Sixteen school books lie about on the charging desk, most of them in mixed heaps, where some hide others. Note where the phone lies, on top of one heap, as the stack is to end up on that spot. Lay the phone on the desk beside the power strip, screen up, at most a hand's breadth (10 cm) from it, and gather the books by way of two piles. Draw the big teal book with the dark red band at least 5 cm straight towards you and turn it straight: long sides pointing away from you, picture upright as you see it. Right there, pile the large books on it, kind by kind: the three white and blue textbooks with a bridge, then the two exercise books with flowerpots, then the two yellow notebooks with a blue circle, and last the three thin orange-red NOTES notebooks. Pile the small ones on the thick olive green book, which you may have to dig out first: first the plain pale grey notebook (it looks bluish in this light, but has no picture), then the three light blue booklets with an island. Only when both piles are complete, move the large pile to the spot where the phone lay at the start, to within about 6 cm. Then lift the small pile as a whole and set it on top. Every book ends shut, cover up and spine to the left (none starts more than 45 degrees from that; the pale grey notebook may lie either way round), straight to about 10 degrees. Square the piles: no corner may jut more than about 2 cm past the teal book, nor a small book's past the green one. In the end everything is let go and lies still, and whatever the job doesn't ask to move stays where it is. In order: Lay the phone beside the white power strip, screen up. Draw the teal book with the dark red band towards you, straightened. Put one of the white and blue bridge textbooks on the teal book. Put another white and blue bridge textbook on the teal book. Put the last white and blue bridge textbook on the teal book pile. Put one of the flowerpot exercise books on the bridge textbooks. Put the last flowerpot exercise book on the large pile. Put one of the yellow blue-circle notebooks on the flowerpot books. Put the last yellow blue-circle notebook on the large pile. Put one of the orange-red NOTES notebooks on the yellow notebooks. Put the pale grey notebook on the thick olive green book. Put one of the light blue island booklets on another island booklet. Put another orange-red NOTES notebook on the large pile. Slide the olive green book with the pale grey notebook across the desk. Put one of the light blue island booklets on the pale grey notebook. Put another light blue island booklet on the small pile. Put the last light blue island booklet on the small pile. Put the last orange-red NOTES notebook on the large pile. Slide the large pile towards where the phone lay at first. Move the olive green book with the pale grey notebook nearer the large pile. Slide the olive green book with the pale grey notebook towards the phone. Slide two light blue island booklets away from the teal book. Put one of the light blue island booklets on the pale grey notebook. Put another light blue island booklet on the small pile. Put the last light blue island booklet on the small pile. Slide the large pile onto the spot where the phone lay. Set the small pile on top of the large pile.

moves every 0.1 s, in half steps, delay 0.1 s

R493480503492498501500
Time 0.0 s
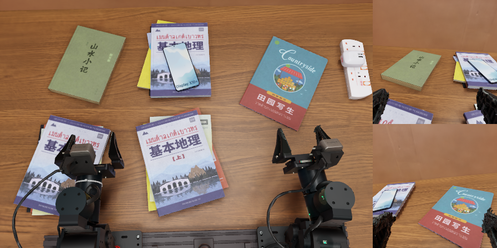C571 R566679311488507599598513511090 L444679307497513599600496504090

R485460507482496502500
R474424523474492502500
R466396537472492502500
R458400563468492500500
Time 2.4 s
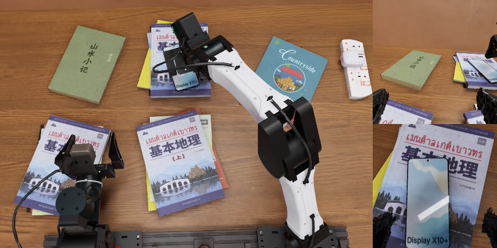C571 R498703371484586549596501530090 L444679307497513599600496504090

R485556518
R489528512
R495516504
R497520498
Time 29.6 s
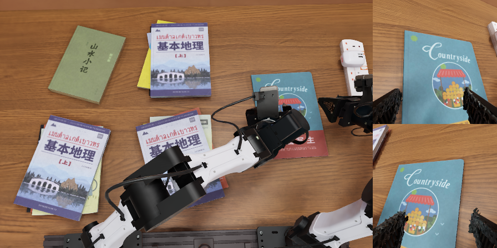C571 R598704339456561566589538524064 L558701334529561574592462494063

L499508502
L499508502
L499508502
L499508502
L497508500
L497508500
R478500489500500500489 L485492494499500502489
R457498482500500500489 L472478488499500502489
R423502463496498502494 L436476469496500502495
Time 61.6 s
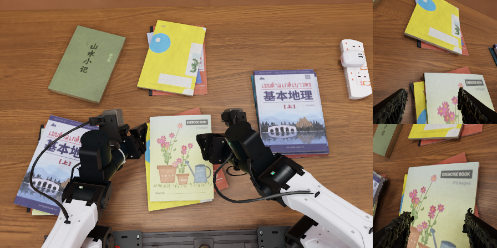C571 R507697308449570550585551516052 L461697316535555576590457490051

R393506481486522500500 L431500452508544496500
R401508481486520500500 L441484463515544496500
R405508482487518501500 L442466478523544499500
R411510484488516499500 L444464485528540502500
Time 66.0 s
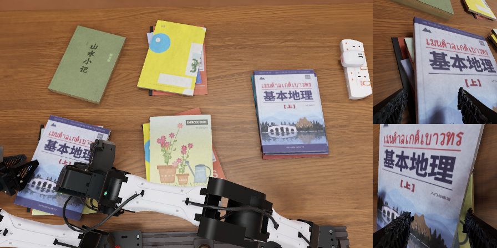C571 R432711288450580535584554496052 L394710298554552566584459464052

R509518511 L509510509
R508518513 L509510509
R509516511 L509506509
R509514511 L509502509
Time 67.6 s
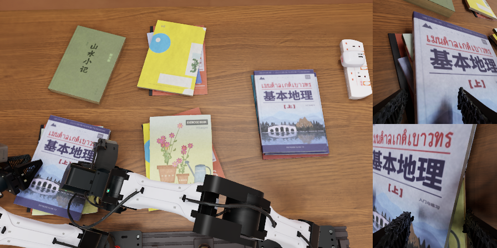C571 R433714290453581534586551496052 L396712298556551565582455464052

R458474487504498512500 L525504478492504497500
R452464485502498518500 L530508475489508495500
R449456486501496520500 L535510471486508492500
R448448483501496523500 L536510469483510493500
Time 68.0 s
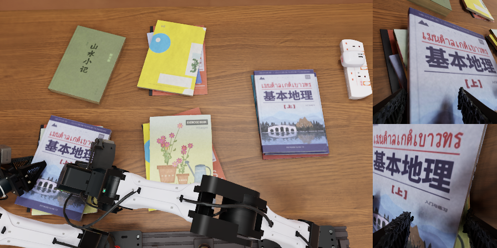C571 R431714290452581535585552497053 L398712298557550565581454465052

R441440483502496526500 L544512465481512489500
R443420484500496527500 L539502466481510492500
R443400484502496528500 L535492468483508493500
R442372486502496531500 L531474470485508494500
R440346487505496535500 L528460474488508496500
R438324488507496539500 L524444480491506499500
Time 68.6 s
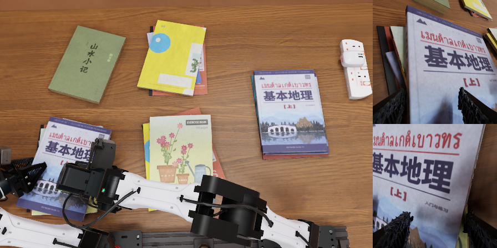C571 R433713290455582534587549496053 L399710296558551564580452465053

R434304490507498542500 L519434487493506500500
R436290489508498545500 L518430488494506501500
R439282489507496546500 L518430488494506501500
R450280487508496545500 L525428488496504499500
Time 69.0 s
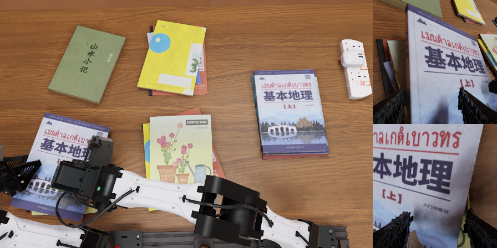C571 R432708290456583534588548496053 L398700296558551564581452465053

R459274488508496545500 L530428492496504499500
R486280495508494545500 L559432500497500500500
R513288502510492544500 L586436510498498499500
R551320514511490540500 L627452521499496492500
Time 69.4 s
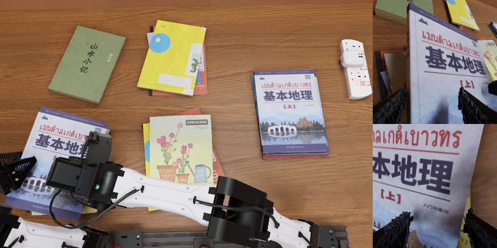C571 R436696290455582535587549497053 L402690297554552566583457466053

R573354522512488535500 L650470527500494483500
R576382524511488532500 L655478524500492476500
R567396520512486531500 L650476520500490468500
R551398514512484531500 L638472516500492466500
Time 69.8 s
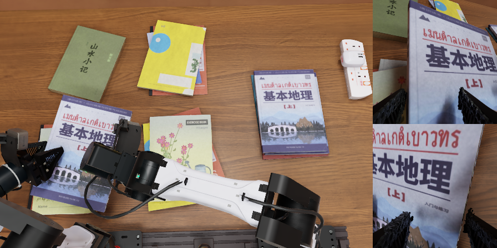C571 R458691297453580537586551498053 L424688303551550570586463464053

R540400506511482530500 L633468513499496460500
R530402502511482530500 L627468507497500459500
R523406499511480530500 L626468501497504456500
R520408497510480531500 L627470497496506458500
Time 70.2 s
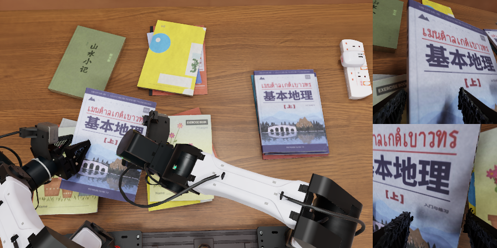C571 R471691301455580539587549500053 L437686306552548571585462463053

R517408497510478531500 L628476492493510458500
R517406497510476531500 L633480489488512462500
R516404499511476532500 L635488485484514464500
R519404501512474535500 L639492483483514466500
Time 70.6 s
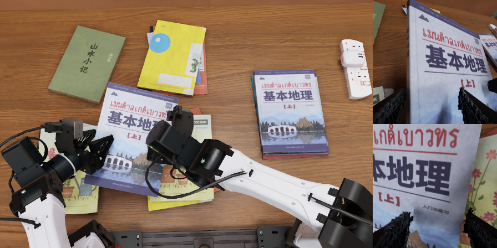C571 R485693305457582539589546500053 L452684309554546571584461462053

R519402501513470536500 L640496482480512469500
R520404499513468536500 L641498484479510471500
R516404499515466538500 L637498486480508473500
R518404498515462538500 L638496492483506476500
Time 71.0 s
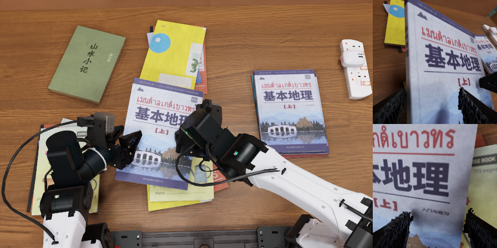C571 R503695310460582540590544499053 L470684312554547570583458464053

R521408498515460538500 L642492497485506477500
R530410502517456539500 L654490504486504478500
R538414502518454540500 L666482507488502479500
R543414506520452541500 L678464515492500480500
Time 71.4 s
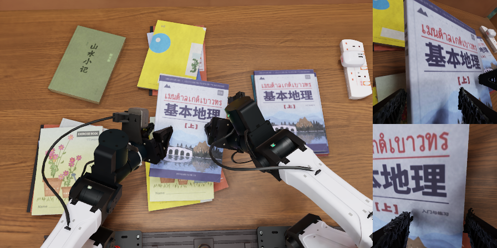C571 R527694317460581544590544500053 L493691314551553567584454472053

R543418506522448542500 L684442524500498476500
R543428506523448541500 L688424535507496473500
R543436508524448539500 L690416539510494473500
R543438516525448537500 L690412539510492473500
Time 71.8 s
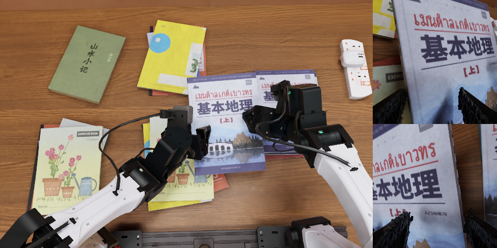C571 R548693323458578547589546503053 L514694318548558567586455477053

R545436530528450537500 L690408539511492471500
R546430542535454537500 L690404536512492469500
R549428549539458535500 L691406532511494471500
R554432552540462530500 L688412528511494471500
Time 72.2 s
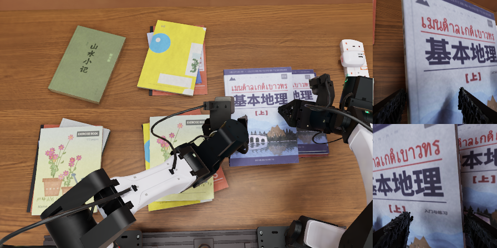C571 R575695329455577546588547508053 L540694326541557571589456485053

R557438555539466528500 L688416525509494470500
R536464550538468527500 L665436519509496470500
R515488545536472525500 L643452513509498470500
R475508529528474527500 L605472503510502473500
